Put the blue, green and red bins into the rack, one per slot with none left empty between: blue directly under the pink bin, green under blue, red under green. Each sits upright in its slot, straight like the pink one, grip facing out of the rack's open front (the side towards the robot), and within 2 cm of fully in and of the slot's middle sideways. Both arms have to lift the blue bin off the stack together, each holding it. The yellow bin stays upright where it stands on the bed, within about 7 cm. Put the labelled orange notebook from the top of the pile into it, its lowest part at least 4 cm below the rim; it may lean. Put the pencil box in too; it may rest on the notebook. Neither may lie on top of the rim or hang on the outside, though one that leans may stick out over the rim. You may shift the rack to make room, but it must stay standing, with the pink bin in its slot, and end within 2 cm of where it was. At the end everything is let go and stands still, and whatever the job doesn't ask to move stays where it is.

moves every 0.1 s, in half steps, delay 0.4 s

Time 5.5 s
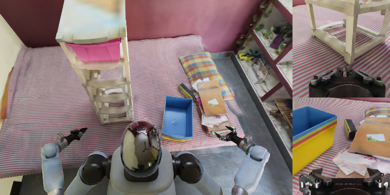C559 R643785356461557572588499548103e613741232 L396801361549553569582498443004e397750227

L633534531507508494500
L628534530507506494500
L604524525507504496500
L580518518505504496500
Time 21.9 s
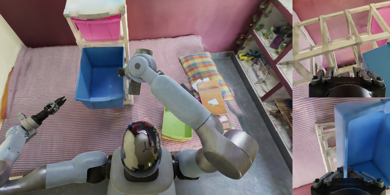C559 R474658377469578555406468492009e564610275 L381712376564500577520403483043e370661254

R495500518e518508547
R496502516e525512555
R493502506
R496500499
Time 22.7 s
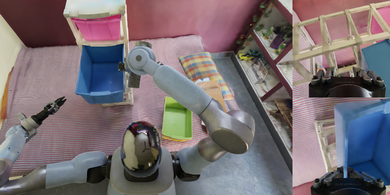C559 R474657384469578555406468492009e570612290 L381712376564500577520403483043e370661254

R497500524
R494500550e501512560
R494500571e499520582
R489502587
R487498596
R486498600e473532590
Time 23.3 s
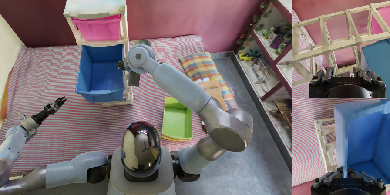C559 R474657387470578555405469492009e569613293 L381712376564500577520403483043e370661254

R491496603e477540597
R486498586
R486498571
R492498548e484530551
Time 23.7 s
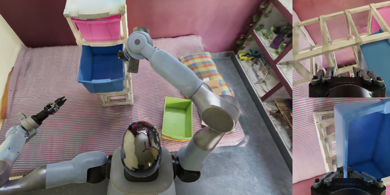C559 R472657405470578555405469492009e565616308 L381712376564500577520403483043e370661254

R496500535e497530545
R491500511
R494500502
R495500497
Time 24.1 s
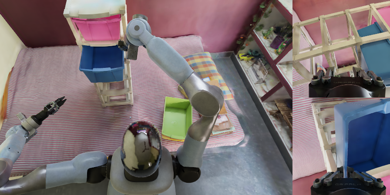C559 R471657421470578555405469492009e560623322 L381712376564500577520403483043e370661254

R496500499
R496500499
R498502499
R497502497
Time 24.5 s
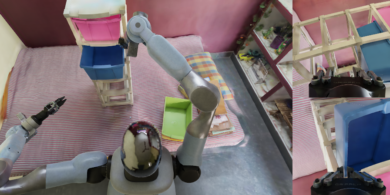C559 R470657424469578555406468492009e560626327 L381712376564500577520403483043e370661254

R497502497
R497502497
R498502499
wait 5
R498500499500498500518
R499498496500498500518
R507484489500500500515
R513472481500500500505e513502502
R507456460501500504500e525498493
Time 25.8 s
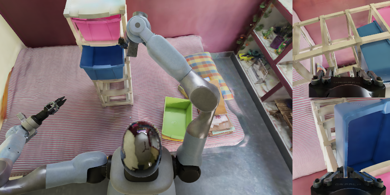C559 R470657424469578555406468492010e560626327 L381712376564500577520403483043e370661254

R499456442498500509500
R472474412497498518475
R450490396497498524475
R435508382495496526483
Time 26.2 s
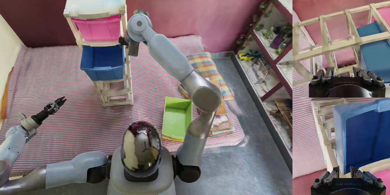C559 R471652421468577555406467492025e562625326 L381712376564500577520403483043e370661254

R432512378494494527500
R435516382495494526500
R439520387495496526500
R455546421497496518500
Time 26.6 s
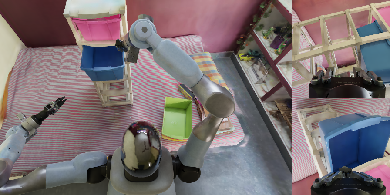C559 R465646405457572554412453493000e570624321 L381712376564500577520403483043e370661254

R472566456498496509500
R489574491
R497570505e509518524
R504542507e506514519
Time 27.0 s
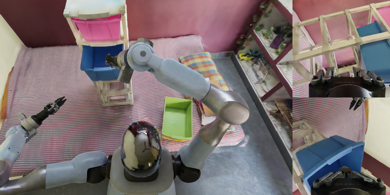C559 R451647383441563551425435493000e579623316 L381712376564500577520403483043e370661254

R502520499
R501504498
R502504499
R502504499
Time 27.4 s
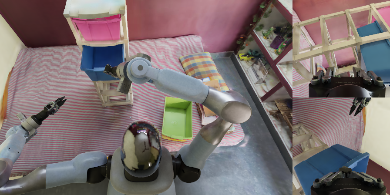C559 R449658381439561550426433492000e581625318 L381712376564500577520403483043e370661254

R502504499
R502504499
R502504499
R502504499
R502504499
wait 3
R498500513
R495500526
R492500550
R490500566
R492498578
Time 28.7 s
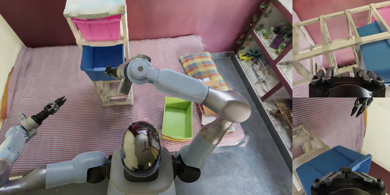C559 R449660381439562549426433492000e582626319 L381712376564500577520403483043e370661254

R493496580
R493494580
R493494580
R492494565
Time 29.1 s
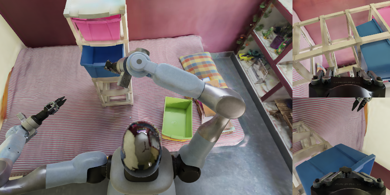C559 R448660391439562549426434492000e578628323 L381712376564500577520403483043e370661254

R495496552
R497496526
R499498511e497508511
R498496501e500506508
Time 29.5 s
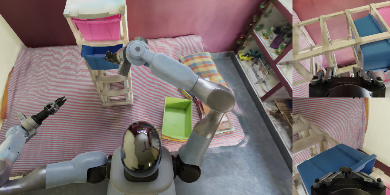C559 R446660405439562549426434492000e573630329 L381712376564500577520403483043e370661254

R498496501
R499496502
hold
hold
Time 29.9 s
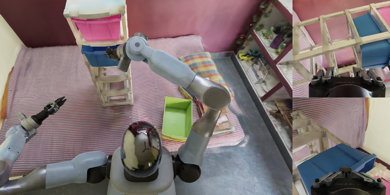C559 R446660410439562549426433492000e571631331 L381712376564500577520403483043e370661254

hold
R499498511
R498498520
R496498535
R494498543
R496498549
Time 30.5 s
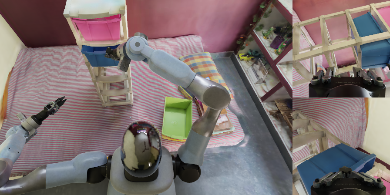C559 R446659410439562549426433492000e571632332 L381712376564500577520403483043e370661254

R496496549
R498496540
R499498532e485518521
R499498517e494514514
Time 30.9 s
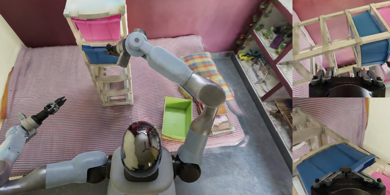C559 R445659417439562549426433492000e567633334 L381712376564500577520403483043e370661254

R497500505
hold
hold
hold
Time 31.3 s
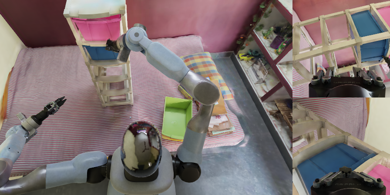C559 R445659424439562549426433492000e564635338 L381712376564500577520403483043e370661254

R502490480502498501500
R504484459504494501500
R502454445513486500500
R497434440519478501500
R494412473525476499500
R492404509527478500500
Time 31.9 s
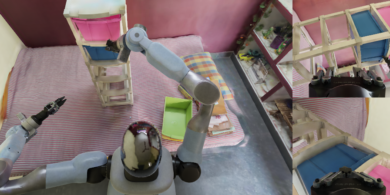C559 R445658422438561549426433491000e565636338 L381712376564500577520403483043e370661254

R493420533521488502500
R497442539515496500500
R497472524508498500500e479508513
R498490509e493510512
